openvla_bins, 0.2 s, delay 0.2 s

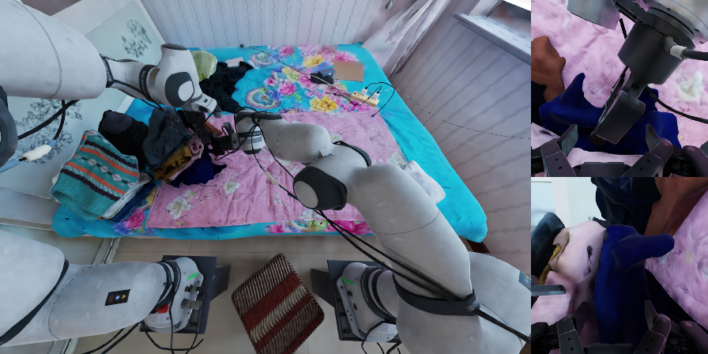R -330 -155 763, -99 11 11, 15 49 86, 75. L -299 -177 713, -11 55 83, 56 72 -41, 89. Camera 715, -2 -48 -88

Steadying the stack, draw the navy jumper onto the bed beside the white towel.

128 128 128 128 127 129 217 128 128 128 128 128 128 255
